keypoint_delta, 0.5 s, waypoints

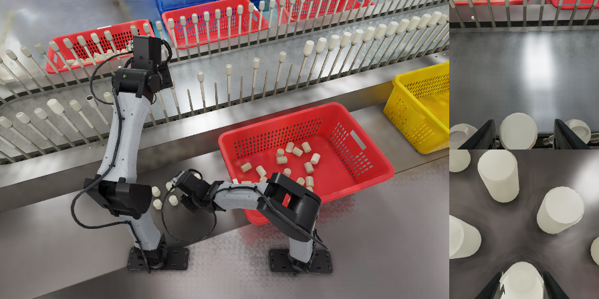R -148 843 334, -46 81 36, 60 -2 80, 27. L -228 501 586, -22 59 77, 96 -1 29, 43. Camera 874, -2 84 54, 100 2 0

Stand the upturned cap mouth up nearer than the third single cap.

R496498500500499503494500496 L499516506489507494498505493
